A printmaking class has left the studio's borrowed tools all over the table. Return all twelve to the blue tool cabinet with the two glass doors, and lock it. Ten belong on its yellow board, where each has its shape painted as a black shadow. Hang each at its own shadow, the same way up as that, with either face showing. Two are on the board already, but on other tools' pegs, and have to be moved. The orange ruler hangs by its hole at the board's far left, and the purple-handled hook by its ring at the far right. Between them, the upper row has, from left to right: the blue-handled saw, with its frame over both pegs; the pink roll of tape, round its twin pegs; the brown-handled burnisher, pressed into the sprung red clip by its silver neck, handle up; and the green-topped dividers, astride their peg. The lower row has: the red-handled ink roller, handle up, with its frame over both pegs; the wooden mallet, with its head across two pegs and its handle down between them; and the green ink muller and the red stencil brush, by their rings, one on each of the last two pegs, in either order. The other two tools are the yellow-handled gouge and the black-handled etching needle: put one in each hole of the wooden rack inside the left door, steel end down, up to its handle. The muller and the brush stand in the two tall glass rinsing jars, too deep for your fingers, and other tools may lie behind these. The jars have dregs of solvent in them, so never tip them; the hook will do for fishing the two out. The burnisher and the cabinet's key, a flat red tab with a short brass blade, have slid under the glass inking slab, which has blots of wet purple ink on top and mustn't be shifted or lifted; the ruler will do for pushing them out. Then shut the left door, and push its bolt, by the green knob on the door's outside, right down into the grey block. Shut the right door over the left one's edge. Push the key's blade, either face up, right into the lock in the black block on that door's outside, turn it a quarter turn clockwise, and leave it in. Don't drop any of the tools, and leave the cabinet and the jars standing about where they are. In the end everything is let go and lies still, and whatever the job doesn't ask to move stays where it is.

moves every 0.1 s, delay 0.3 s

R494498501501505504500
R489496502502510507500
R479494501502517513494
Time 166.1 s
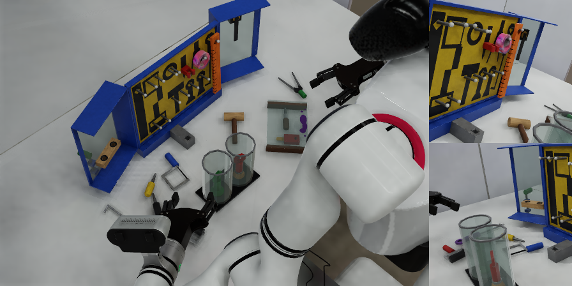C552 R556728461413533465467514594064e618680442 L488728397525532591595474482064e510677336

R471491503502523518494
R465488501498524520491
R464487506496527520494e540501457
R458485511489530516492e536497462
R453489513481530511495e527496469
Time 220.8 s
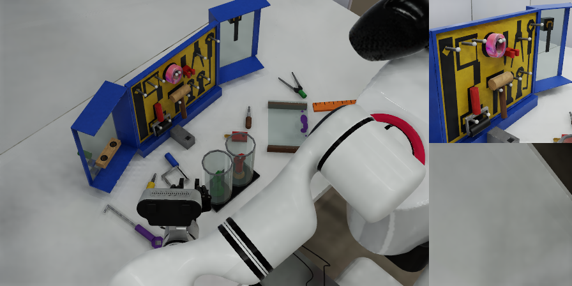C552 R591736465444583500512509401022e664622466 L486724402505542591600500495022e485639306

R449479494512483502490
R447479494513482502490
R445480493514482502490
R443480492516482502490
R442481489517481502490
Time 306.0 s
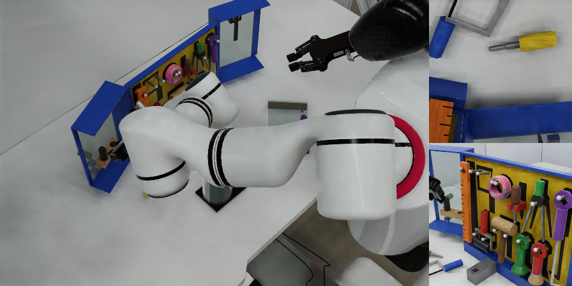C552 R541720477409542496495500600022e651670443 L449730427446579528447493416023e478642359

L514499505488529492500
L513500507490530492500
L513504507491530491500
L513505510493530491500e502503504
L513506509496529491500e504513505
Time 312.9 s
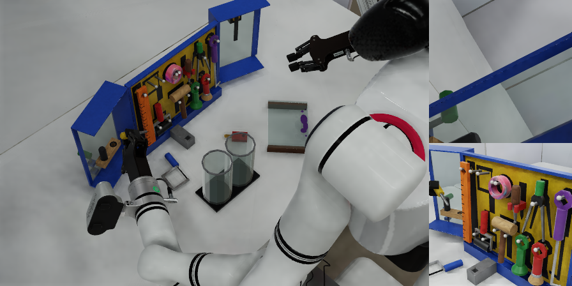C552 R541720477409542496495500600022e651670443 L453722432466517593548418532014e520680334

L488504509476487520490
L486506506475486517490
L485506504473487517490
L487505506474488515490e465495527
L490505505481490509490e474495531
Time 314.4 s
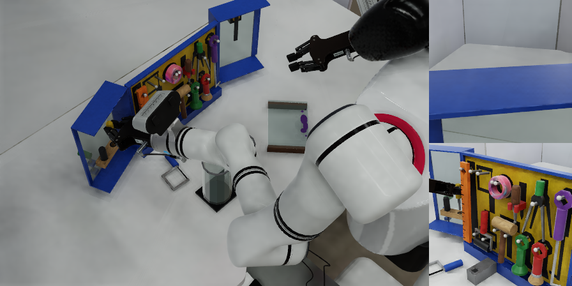C552 R541720477409542496495500600022e651670443 L443727439423540550554500584014e519680347

L500501500
hold
L499503500
L500506501e484495502
L500504501e485495501
L497499500
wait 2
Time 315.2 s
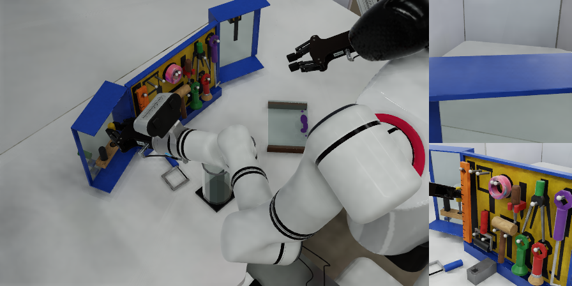C552 R541720477409542496495500600022e651670443 L443729440423540550554499584014e516679348

L500503500
L500506500
L501505501
L502503502e487495503
L502501501e486495502
L499500501
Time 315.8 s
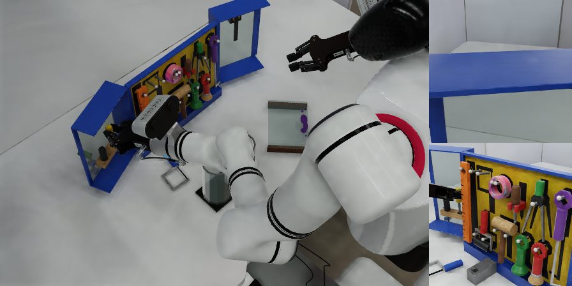C552 R541720477409542496495500600022e651670443 L443730439423540549554500584014e515679348

hold
hold
hold
hold
hold
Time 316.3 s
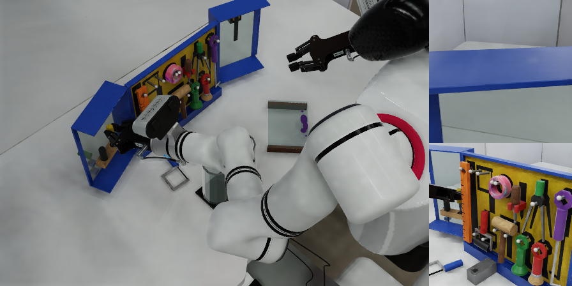C552 R541720477409542496495500600022e651670443 L443730440423540550554500584014e511678349

hold
L500504500
L500507500
L501510501
L501511502e492496508
L501510502e491495509
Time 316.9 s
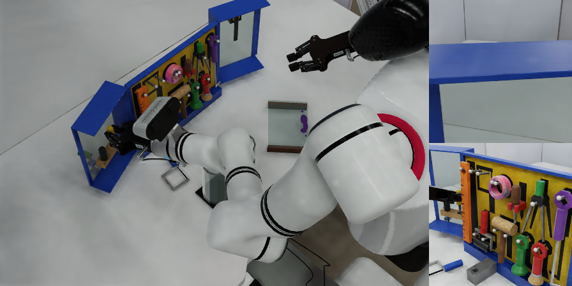C552 R541720477409542496495500600022e651670443 L443732439423540549553500585014e511677349

L500509501
L500505501
L501501502
hold
hold
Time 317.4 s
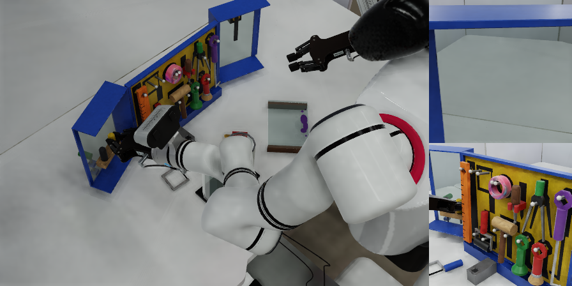C552 R541720477409542496495500600022e651670443 L443737439423540549554500584014e510676352

hold
hold
L501500501500500500514
L501499500500500500511
L501499500500500500507
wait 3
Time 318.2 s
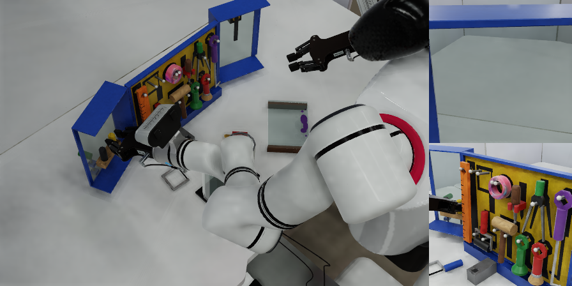C552 R541720477409542496495500600022e651670443 L443737440423540550554500584023e510676351

L506497495
L513494491
L520492486500503496500
L522491482499506493500
L524492478498513486500e469483446
L529492478497519480500e450464443
L529490474493520479500
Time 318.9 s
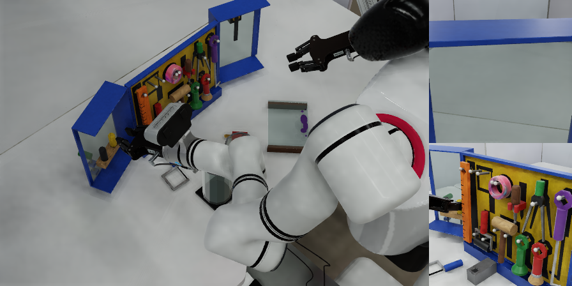C552 R541720477409542496495500600022e651670443 L452732437428543554559497581023e506674341

L532490475491521479500
L537487479485517483500
L538485479479513488500
L540485486477507494500
L534488486474502500500
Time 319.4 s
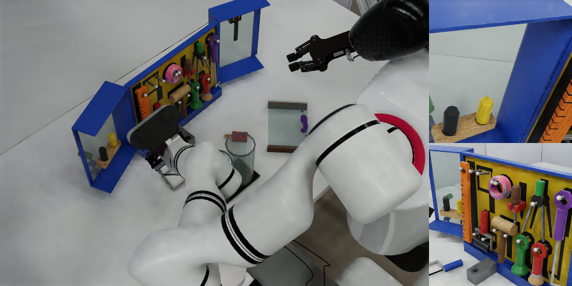C552 R541720477409542496495500600022e651670443 L472729425472573563579480558023e484653328

L530492492480501501500e493473567
L522494498486500502500e500480553
L508496500493501502500
L504498502
hold
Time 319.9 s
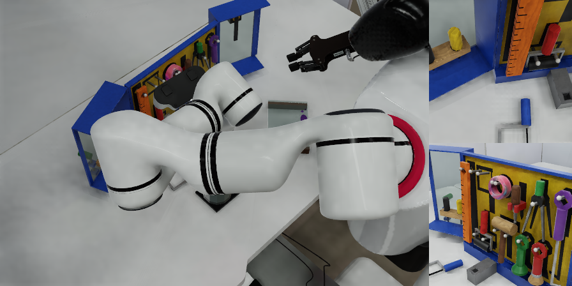C552 R541720477409542496495500600022e651670443 L488724418478592531581499559023e473634350

hold
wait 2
L495506506
L490512513
L485520521
L483526527
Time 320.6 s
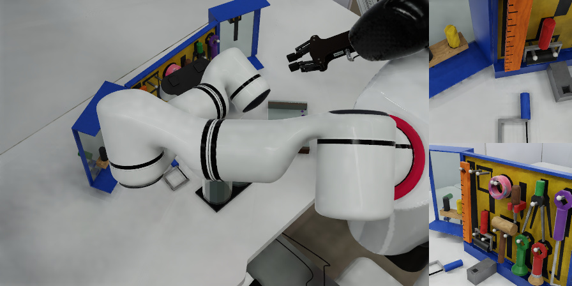C552 R541720477409542496495500600022e651670443 L488725420478593531581500558023e474633356

L483530527
L485532527
L487535524
L490537521
L497533514
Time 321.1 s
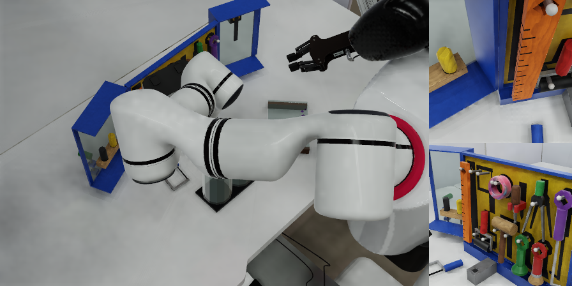C552 R541720477409542496495500600022e651670443 L478738432478593530581501558023e478640361

L501527510e514514514
L502522507
L501517505
L502515504
L502515503
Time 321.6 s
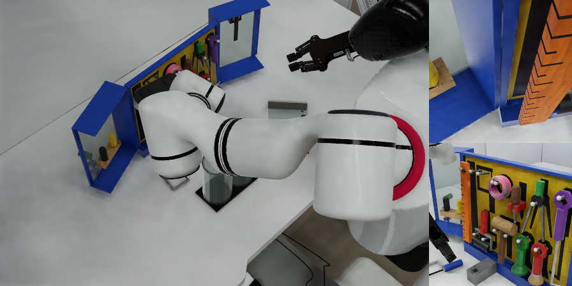C552 R541720477409542496495500600022e651670443 L473754438478593531581500559023e484648368

L502509501
L503503500
L501501500499500500477
L501501500499500500477
L501500501500501500487
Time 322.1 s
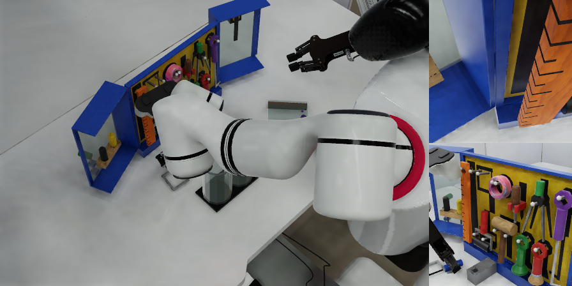C552 R541720477409542496495500600022e651670443 L474759440478593531581500558023e488651370

L501500501500501500487
L500500500500500500487
hold
hold
hold
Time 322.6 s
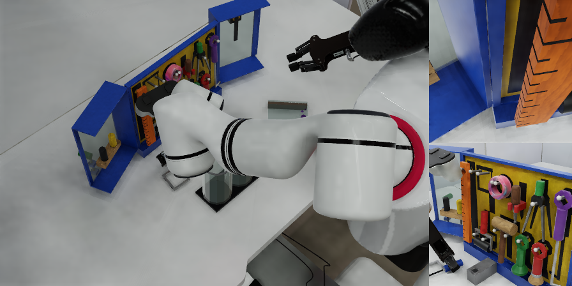C552 R541720477409542496495500600022e651670443 L474759440478593530581500558014e488651370

L500491500
L500483500
L497481502502495500490
L496483501504489499490
L499482500507481498490
L499481499509474496490
L500482498510473495490
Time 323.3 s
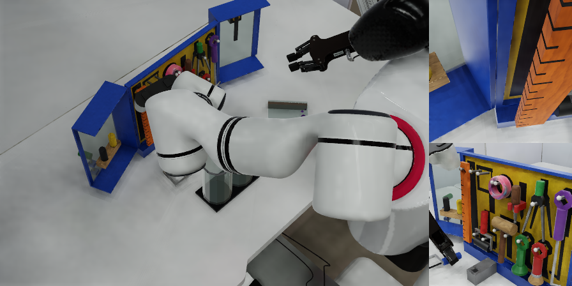C552 R541720477409542496495500600022e651670443 L475753440478592531576497565014e485649368

L499483497511471495490
L500485497512470495490
L503486498512471494490
L505487498513472493490
L504488498514471493490
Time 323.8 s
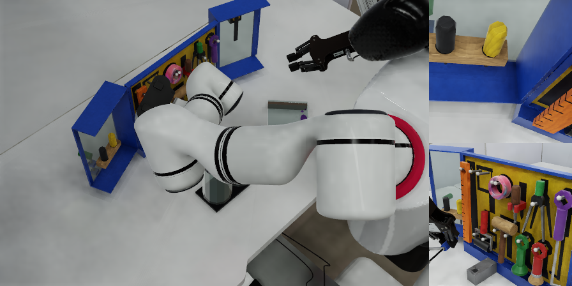C552 R541720477409542496495500600022e651670443 L474743440468588535530475592014e485652363

L504489497514472493490
L505489498514472493490
L504489499515472493490
L506490499516473492490e513515495
L505491498517473492490e513514495
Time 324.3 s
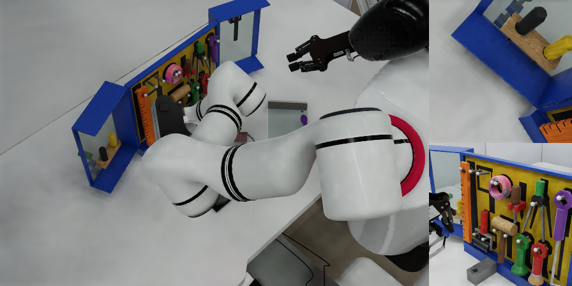C552 R541720477409542496495500600022e651670443 L475735439459583537474450583014e489660358

L503490499517474492490
L504490500518474492490
L504491500518474492490
L505492500518475491490e515511498
L504491500519474490490e512507499
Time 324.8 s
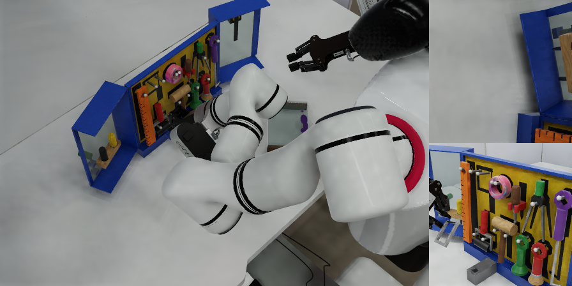C552 R541720477409542496495500600022e651670443 L477729438451577541433437539013e497668356

L501491501520475491490
L501492502520476491490
L501493502520476491490e511506499
L501493503521476491490e507503501
L497492505521478492490
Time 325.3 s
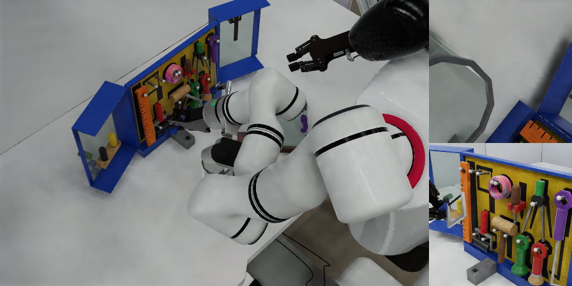C552 R541720477409542496495500600022e651670443 L477725438445572542418445485013e505673355

L497494505522478491490
L495497506521479491490
L494498508520480491490e503500504
L494499508516486493490e492496506
L493498508510492497490
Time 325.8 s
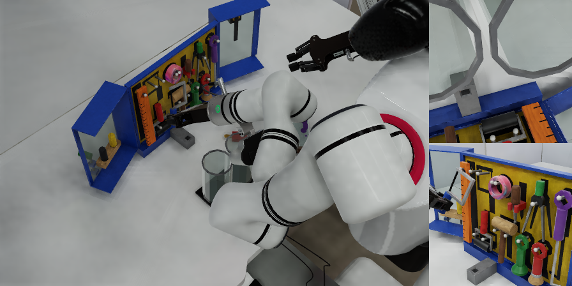C552 R541720477409542496495500600022e651670443 L476721441437564544432481430013e513677355

L495500503505496499490
L500499502e497498502
Le496498502
L498499500
hold
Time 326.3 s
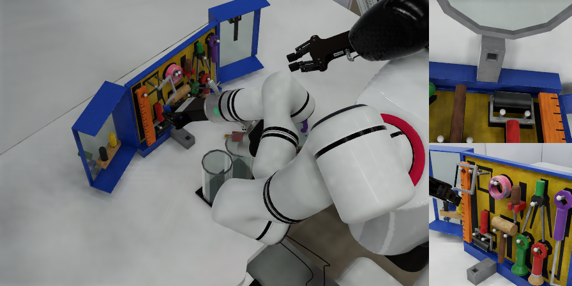C552 R541720477409542496495500600022e651670443 L474722443435561545443499418013e513677356

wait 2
L499500503501500499490
L498500505503500499490
L496501506
L493503505e481490506
L491502507e476486509
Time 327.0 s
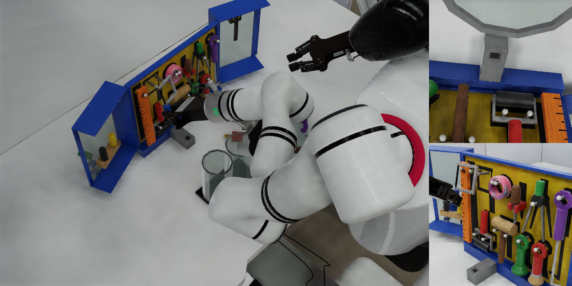C552 R541720477409542496495500600022e651670443 L474721445435560547443502418013e511675357

L488499508
L490500509
L491502509
L495505505e487490506
L499507501e487491504
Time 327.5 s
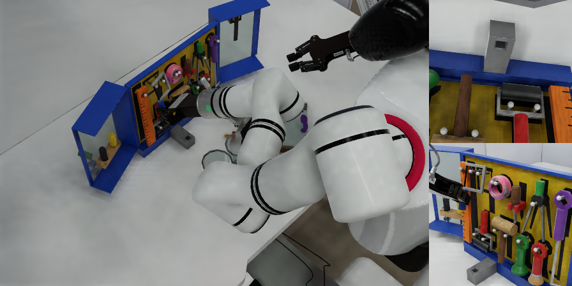C552 R541720477409542496495500600022e651670443 L470723448435560547443502418013e505672360

L497503500
L498501500
hold
hold
hold
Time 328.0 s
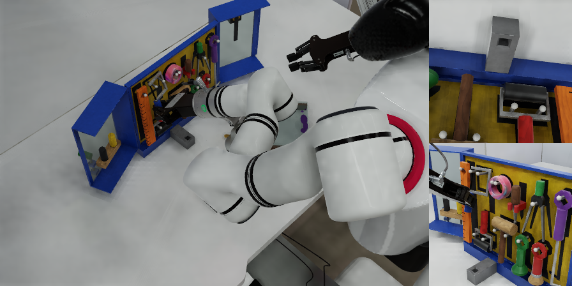C552 R541720477409542496495500600022e651670443 L468724450435560547443502418013e503670362

L500500500501500500514
L500500500501500500510
L499500499500500500507
Le495496501
Le495496501
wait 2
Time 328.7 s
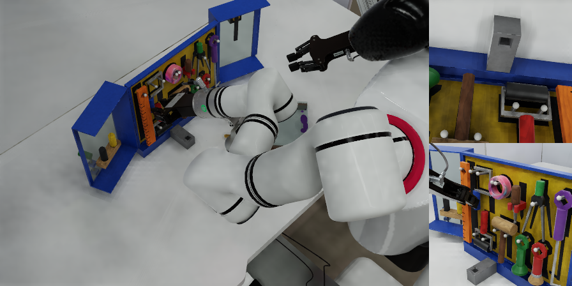C552 R541720477409542496495500600022e651670443 L468725449435560547443502418022e502669362

L508497494
L514494488
L514495486501499498500
L512496488502497497500e495498497
L507492488507491492496e494497497
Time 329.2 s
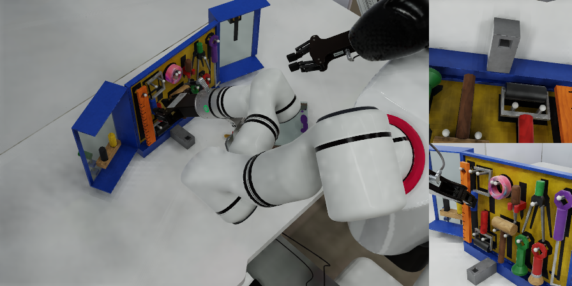C552 R541720477409542496495500600022e651670443 L471723448435560547442502418022e502669361

L503487489511487487500
L496485487515482483493
L492485485516479481495
L488484487516478481493e493497494
L487484489516478480495e490495496
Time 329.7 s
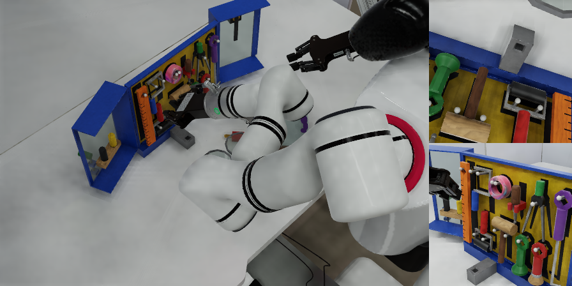C552 R541720477409542496495500600022e651670443 L474717442438564546462527412018e501670359

L482482491515478482495
L482483492515477482500
L483485493515477482500
L483486495515477482500e490492503
L481487495515477482500e487489505
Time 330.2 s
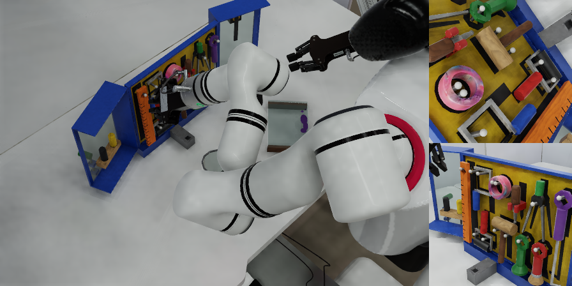C552 R541720477409542496495500600022e651670443 L465708436444572540516557420008e499669357

L476485495514476484500
L477488495513475484492
L479490497513476483492
L478492497513475483500
L477492497512474484500
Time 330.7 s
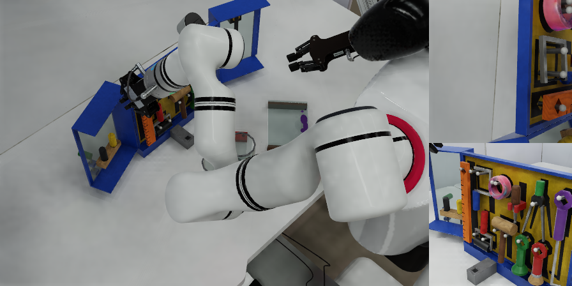C552 R541720477409542496495500600022e651670443 L453701432450579537566562457001e496666360

L478493498512474485500e488484510
L477494499512474486500e488484509
L475497498511473486500
L476499499511472486500
L478502500510472487500
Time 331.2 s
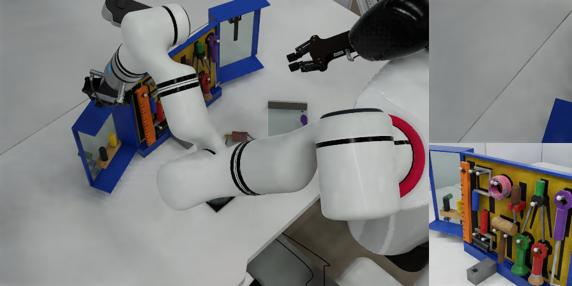C552 R541720477409542496495500600022e651670443 L440698430458585533591541511000e493660366

L478504500510472487500
L482508500509473488500
L484511500508474490500
L491512501506481492500
L495510501504487495500
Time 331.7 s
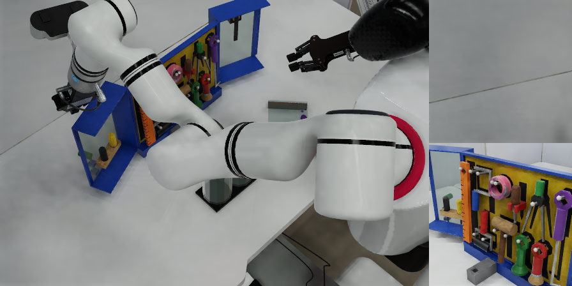C552 R541720477409542496495500600022e651670443 L429702428465589528577511563000e490654371

L498503502503494498500
L500499503
L501499502
hold
L501499502
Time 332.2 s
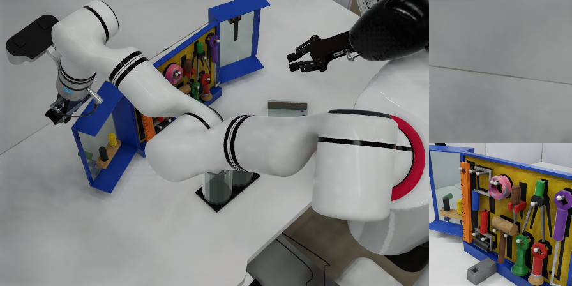C552 R541720477409542496495500600022e651670443 L426706428467590527563500578000e490651373

L501499502
hold
hold
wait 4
L505500497
L511500493
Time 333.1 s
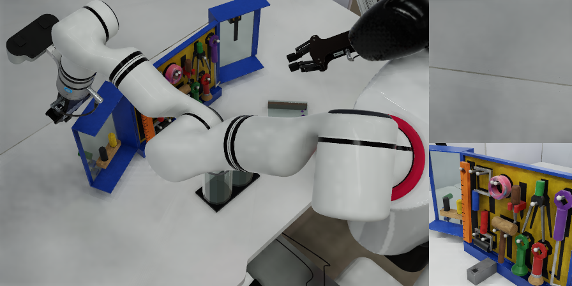C552 R541720477409542496495500600022e651670443 L426706428467590527563500578000e490652372

L515503489
L515505486499501500500
L514504486500502500500
L515504485
L518504485500502500500
L520504486
